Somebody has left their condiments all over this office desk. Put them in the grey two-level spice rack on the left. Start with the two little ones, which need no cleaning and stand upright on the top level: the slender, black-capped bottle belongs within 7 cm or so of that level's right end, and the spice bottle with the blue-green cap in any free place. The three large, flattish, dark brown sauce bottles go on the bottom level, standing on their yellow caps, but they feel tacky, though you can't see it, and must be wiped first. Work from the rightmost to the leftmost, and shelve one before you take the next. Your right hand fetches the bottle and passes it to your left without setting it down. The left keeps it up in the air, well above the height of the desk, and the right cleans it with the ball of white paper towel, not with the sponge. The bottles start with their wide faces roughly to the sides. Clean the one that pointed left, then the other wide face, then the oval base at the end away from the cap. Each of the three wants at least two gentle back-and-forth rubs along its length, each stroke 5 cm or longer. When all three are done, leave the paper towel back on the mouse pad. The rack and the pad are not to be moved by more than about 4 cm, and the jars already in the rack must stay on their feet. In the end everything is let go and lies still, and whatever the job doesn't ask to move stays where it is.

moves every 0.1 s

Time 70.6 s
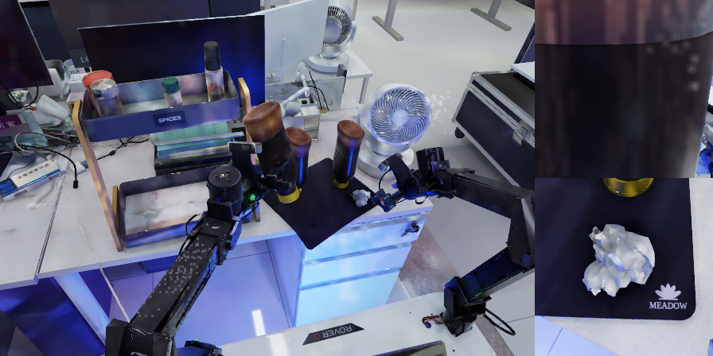C543 R585693438459573554580499561088 L508637407555502584579464450056

R501507496497500499500 L499495502
R501507496497500499500 L498495502
R502507497497501499500 L498495502
R502507497497501499500 L499495502
R502506497497500499500 L499496502
R496516505 L499495502
R491525514 L499495502
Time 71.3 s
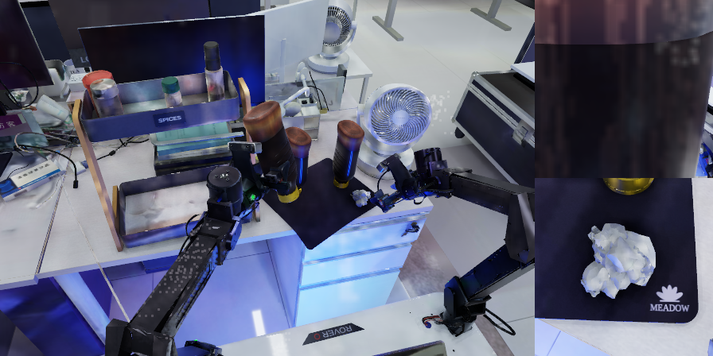C543 R584696439459574553579500561088 L508637407554502584579464450056

R487530521 L499496502
R487527524499500499500 L499496502
R488524522 L499496502
R494515512 L499496502
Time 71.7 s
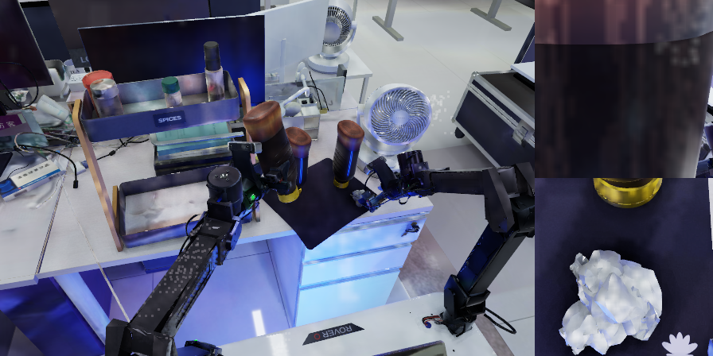C543 R579705447459575552579500562088 L508637407554502584579465450056

R495514509 L499496502
R494516510 L499497501
R494518508499500499500 L499498501
R496515506
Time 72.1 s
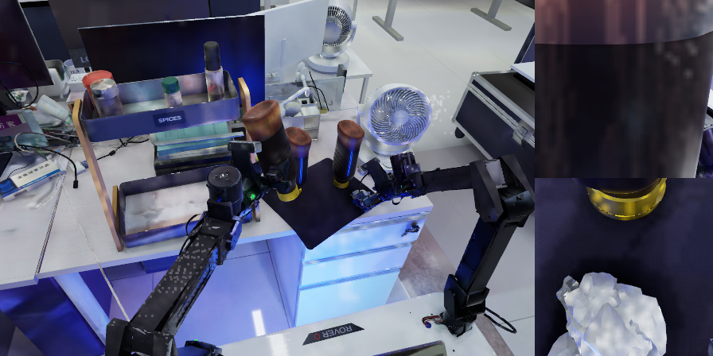C543 R576710451459574553578500562088 L507636407554501584579465450056

R498509504
R499509502
R499510502
R498512502
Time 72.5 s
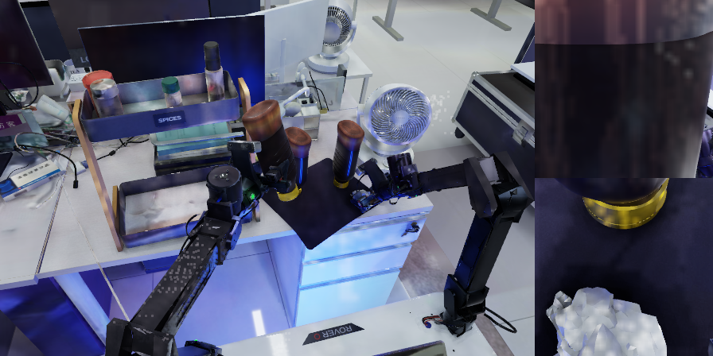C543 R575712453458574553578499562088 L507636407554501584579465450056

R498511502
R498510502
R499510501
R500509500
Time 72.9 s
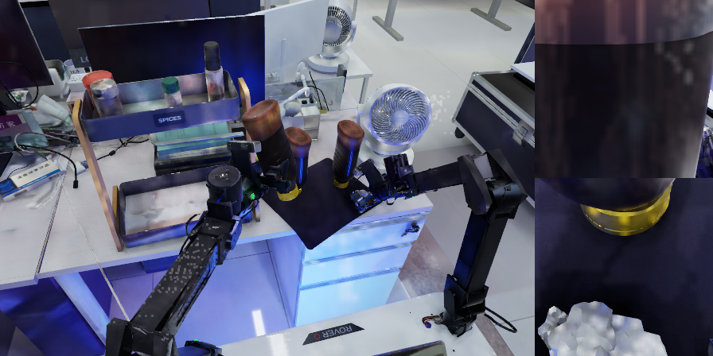C543 R574714454458574553578499562088 L507636407554501584579465450056

R501507498
R502505498
R501505497
R502505497
R502506497
R502506497
R502505497
R502506497
R502506497
R502506497
R502506497
R502506497
R502505497
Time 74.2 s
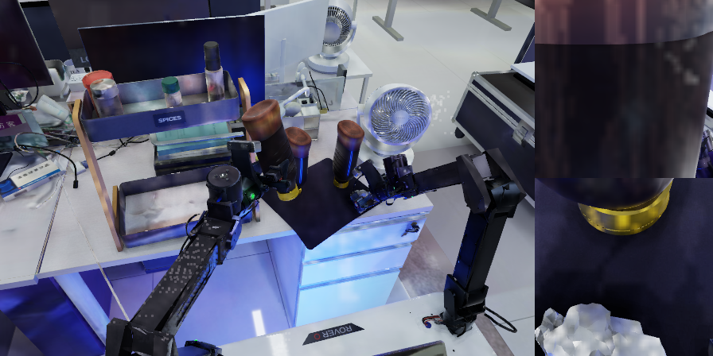C543 R574714455459574553578499562088 L507636407554501584579465450056

R501504497
R501503498
R501503498
R501503498
R501502498
R501502498
R500502498
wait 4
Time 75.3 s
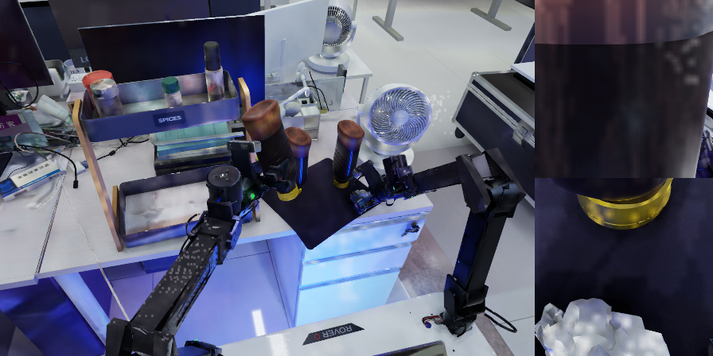C543 R574715454459575552579500562088 L507636407554501584579465450056

R500501499499500500460
R501501499499500500460
R500500500500500500460
R500500501500500500460
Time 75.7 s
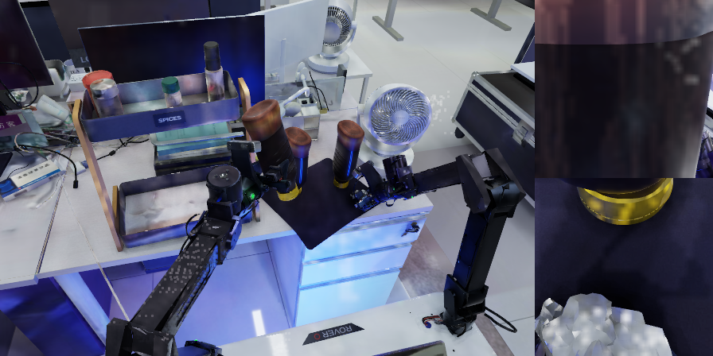C543 R574715454459575552579500562046 L507636407554501584579465450056

R500500501500500500460
R500499500500500500460
R500499501500500500460
hold
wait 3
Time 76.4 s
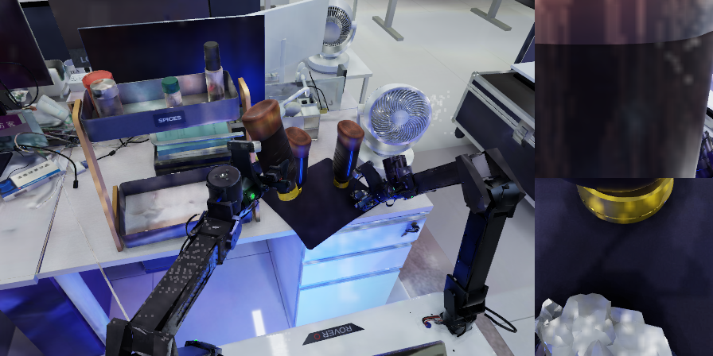C543 R574715454460576552579500562046 L507636407554501584579465450056

R501485497
R501472493
R496455486502499502490
R490449480503498503490
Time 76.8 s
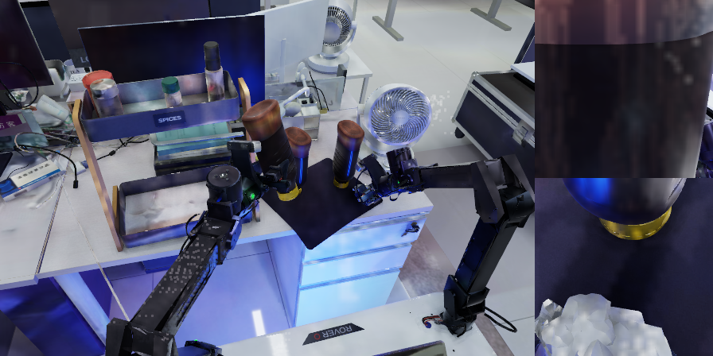C543 R574704450458574553578500562046 L507636407554501584579465450056

R480450474503496504490
R474452472503495505490
R471454472504495505490
R471453473504496505490
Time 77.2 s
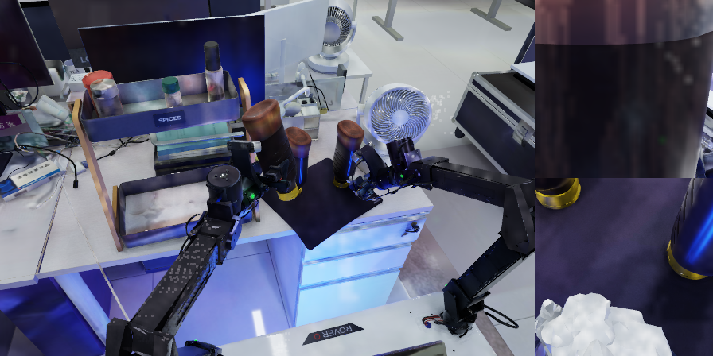C543 R563685440450569553574501568046 L507636407554501584579465450056

R471453473504496506490
R472453473505496506490
R472453473505497505490
R472452473505497505490
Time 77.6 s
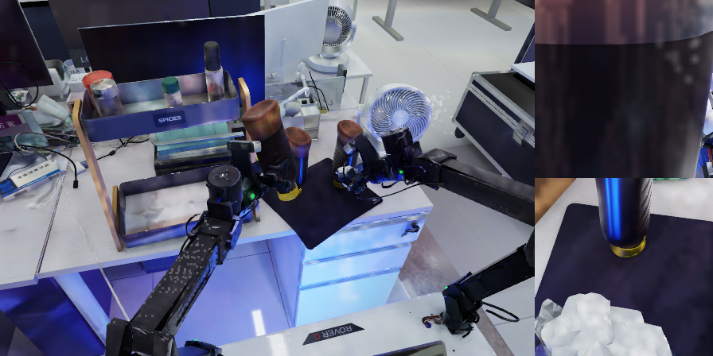C543 R551667430442561554569501573045 L507636407554501584579465450056

R473452474504497506490
R473453474504496506490
R473453474505496506490
R473453473505497505490
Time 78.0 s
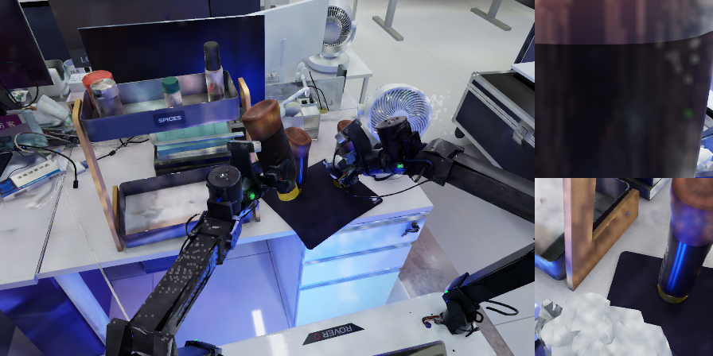C543 R540649419434553553563502577045 L507636407554501584579465450056

R473452474505497505490
R473453475505497505490
R473456475504497505490
R473455475505497505490
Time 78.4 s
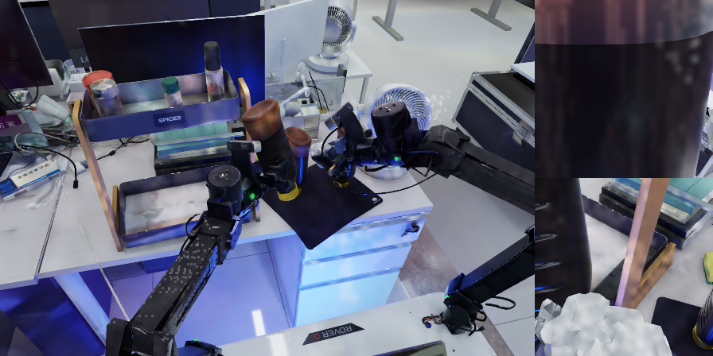C543 R528630408427544552558501581045 L507636407554501584579465450056

R473455476505497505490
R474457477505497505490
R475468484503498504490
R477478492502499503490
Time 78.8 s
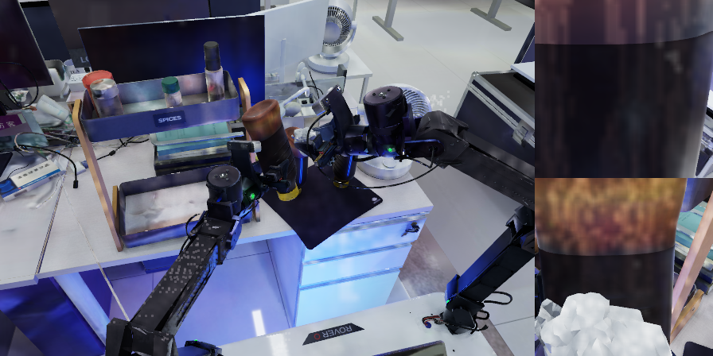C543 R517615400422537550554500584045 L507636407554501584579465450056

R481493502
R485500506
R488501508
R492497507
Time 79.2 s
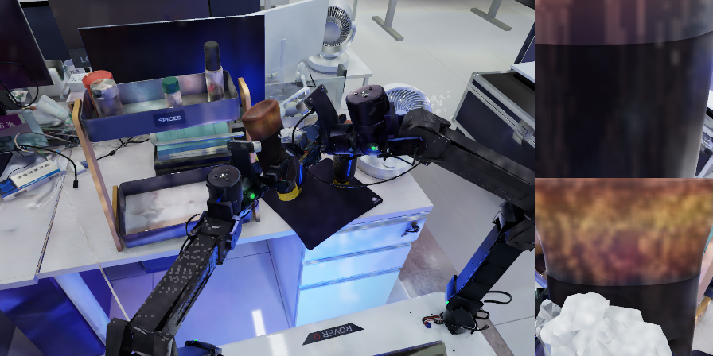C543 R511616401422538550554499584045 L507636407554501584579465450056

R494496506502500503490
R494497505
R492499504
R492500504
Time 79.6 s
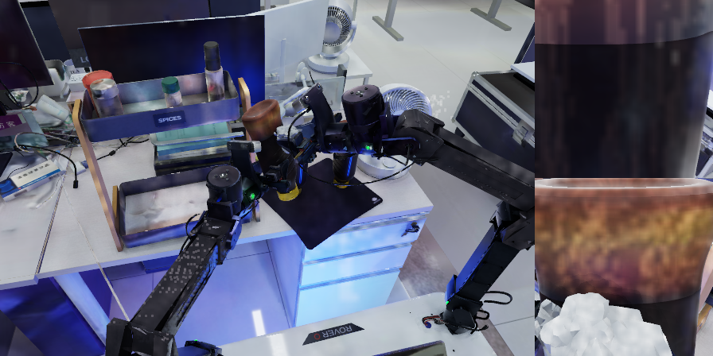C543 R509616403422536551554500584045 L507636407554501584579465450056

R493500505
R494498504
R496496502
R498495501
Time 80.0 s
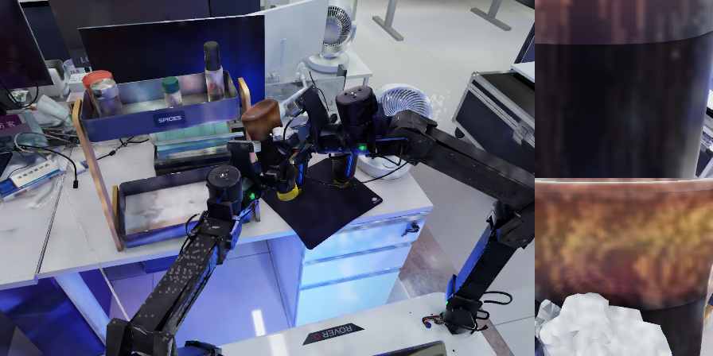C543 R508618404422537550554500584045 L507636408553501585579465450056

R499495501
R499496500
R499496500
R499495501
R499496501
R499496500
R499496500
R499496500
R499496500
R499496500
R499497500
R500498500
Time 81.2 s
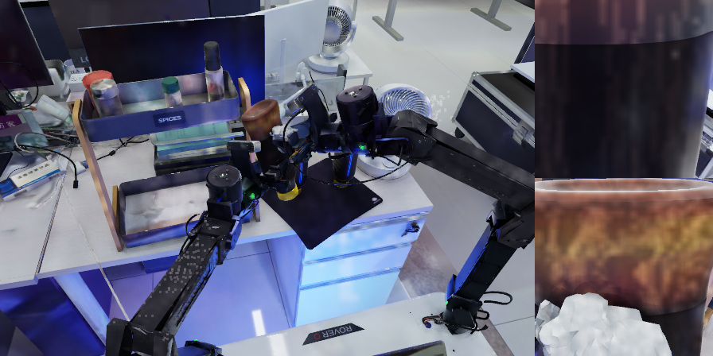C543 R507617404421536550554499584045 L507636408553501585579465450056

hold
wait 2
R497500502
R495501503
R493502504
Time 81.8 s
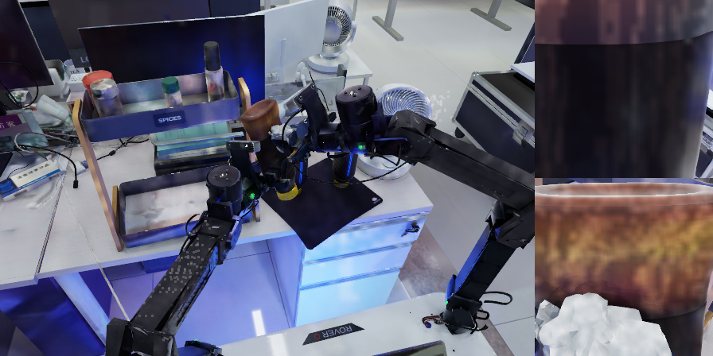C543 R507617405421535551554499584045 L506636408552501585580464451056

R495502503
R497502502 L503499498
R498502501 L504499497
R498502501 L504499497
R498502502 L504499497
R498502501 L504499498
R498502501 L504499498
R498502501 L504499497
R498502501 L504500497
R498502501 L504499497
R498502501 L504499497
R498502501 L504500497
R499501501 L504499497
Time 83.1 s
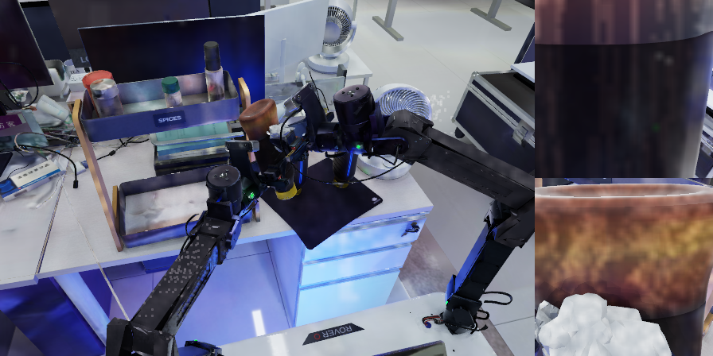C543 R506617405421535551554499584045 L506636408551501586580464453056

R499501501 L504499497
L505499497501503501490
L505499497501503501490
R496489502 L505499497501503501490
R493478504 L505499497501503501490
R494478504 L505499496501504501490
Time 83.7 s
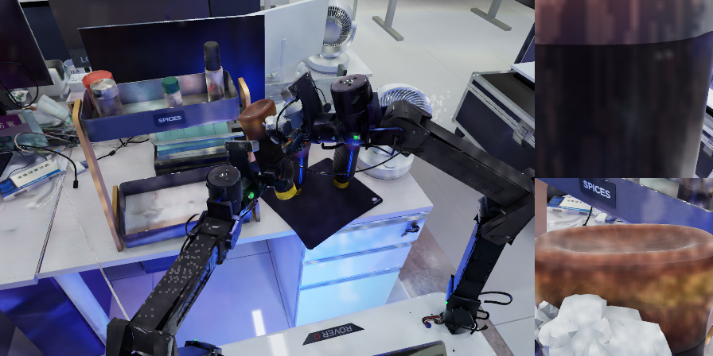C543 R503610406420533550553500585044 L506636408551501586581464453056

R497486503 L505499496501503501490
R501502501 L504499497
R504514500 L503499498
R508527498 L503498498
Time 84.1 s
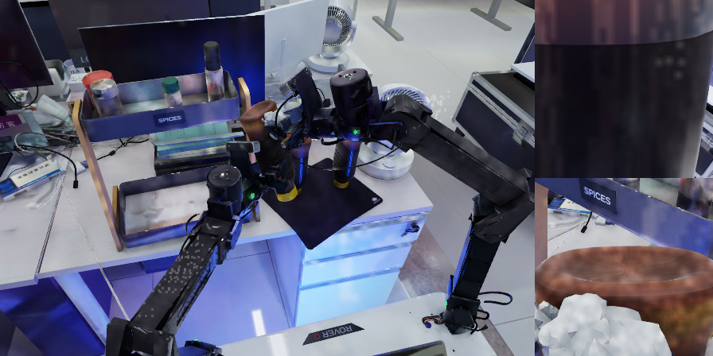C543 R504611406420534550553500585044 L506637408552503586580464453056

R510535496 L503496498503502500490
R507525497 L502495498503502500490
R507524498 L502494498503502500490
R510532497 L503494497503502500490
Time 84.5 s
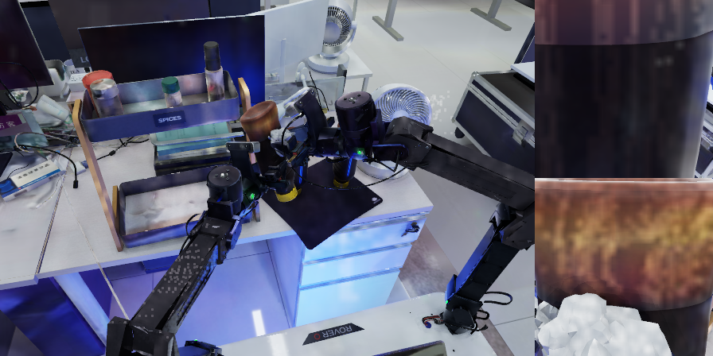C543 R507621405420534550553500585044 L506637408552503585580464453056

R508527497 L503494497503502500490
R505519498 L502494497503502500490
R505517499 L503494497503502500490
R503508500 L503494497503502500490
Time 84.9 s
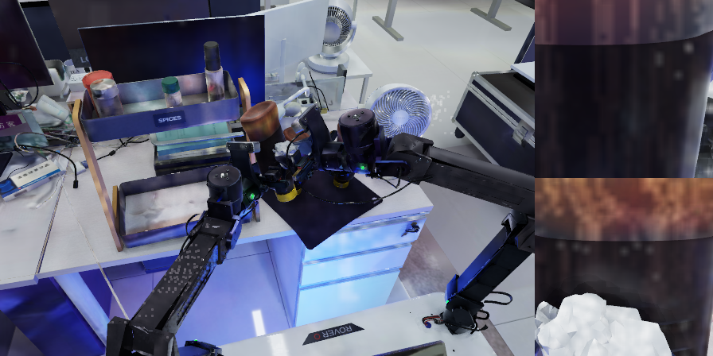C543 R509627403420533550553500585044 L506637408552503585580464453056

R500496502499502498490 L503494497503502500490
R495481505499502498490 L503494497503502500490
R492468507 L503495497502502500490
R491464507 L504496497502502500490
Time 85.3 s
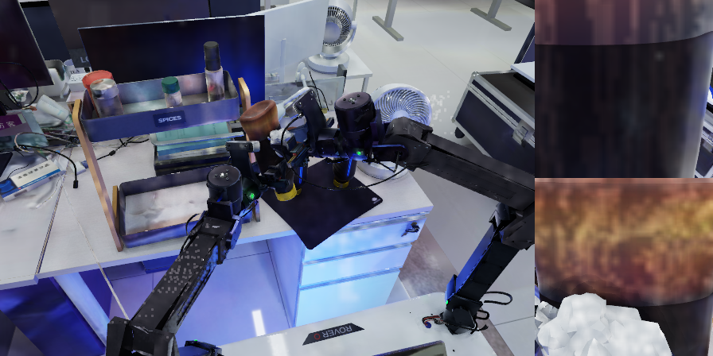C543 R506617405420534550553500585044 L506637408551502586581464453056

R492467506 L504496497502502500490
R494477505 L503496497
R497486504499501497490 L502496497
R502503502499501497490 L502496498
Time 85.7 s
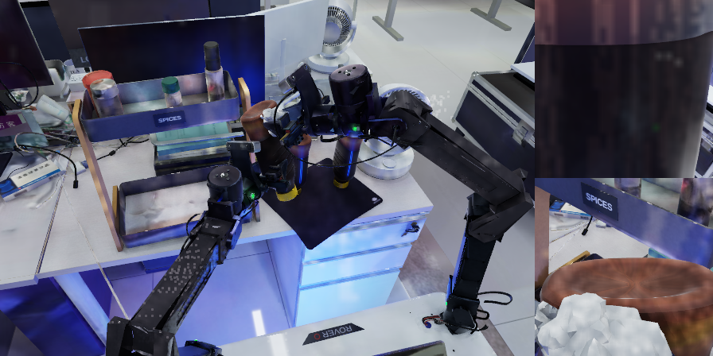C543 R503607406420534550553500585044 L506637408552502586580464452056

R505515501 L502496498
R508528498 L502496497
R511535497 L502495497
R508525498 L502495498502502500490
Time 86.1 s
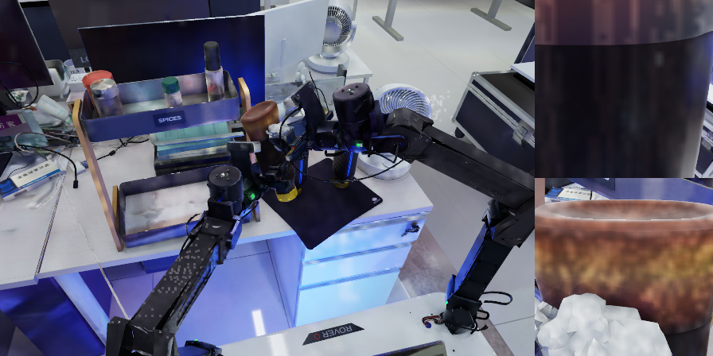C543 R506617405421535550553499585044 L506637408552503585580464453056

R507524498 L502495498503502500490
R510532497 L502494497503502500490
R508526498 L502494497503502500490
R506518500 L502494498503502500490
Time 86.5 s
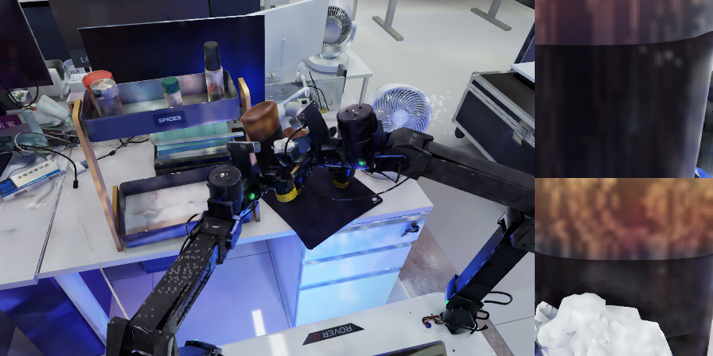C543 R508625404420534550553500585044 L506637408552503586581465453056

R506516500 L503494497503502499490
R503507501 L503494497503502499490
R500495502 L502494497503502499490
R495480505 L502494497502502499490
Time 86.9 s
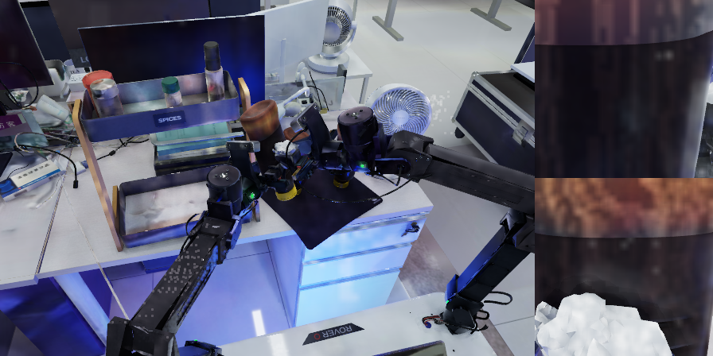C543 R508625403421535550553499585044 L506637408551502586581465452056

R492468507 L503496497
R491463507 L504498497
R492466506 L504498497
R494477505 L503498497
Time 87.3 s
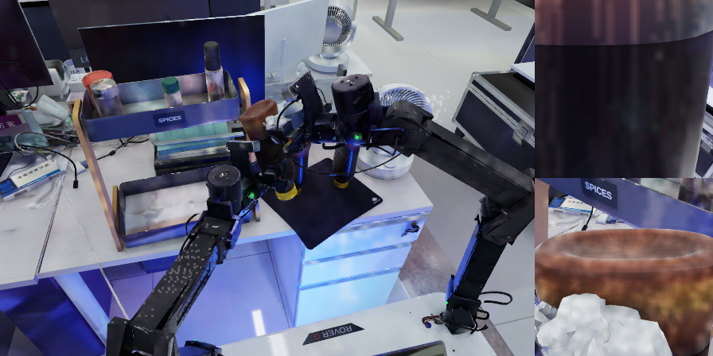C543 R504610405420533550553500585044 L506636408552501585580465452056

R497486504 L503498497
R501503502 L502498498
R505514500 L502498498
R509527498 L502497498
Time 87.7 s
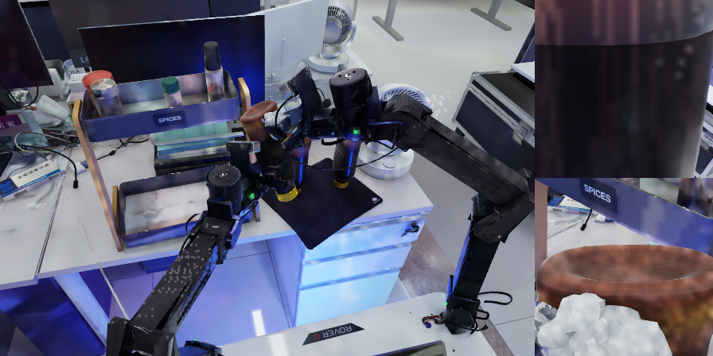C543 R504611406421535550553499585044 L506637408552503585580464452056

R511535496 L502496498
R507524498 L502495498
R507523498 L502495498
R510531497 L502495498
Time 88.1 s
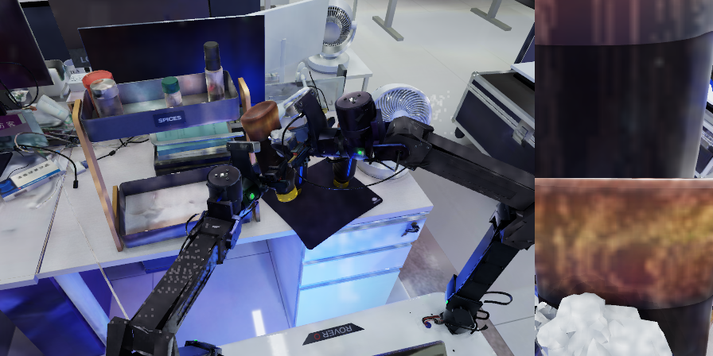C543 R507621404421535550553500585044 L506637408552503585580464452056

R508526498 L502495498
R506517499 L502495498
R506517499 L502495498
R503509501 L501495498
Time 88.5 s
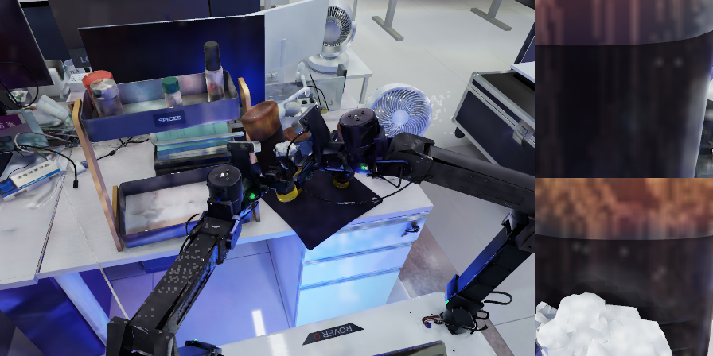C543 R509627403420534550553500585044 L507637408553503585580464452056

R499496503 L501495498
R495481505 L501496498
R492470507 L502499498
R495479505 L504501498
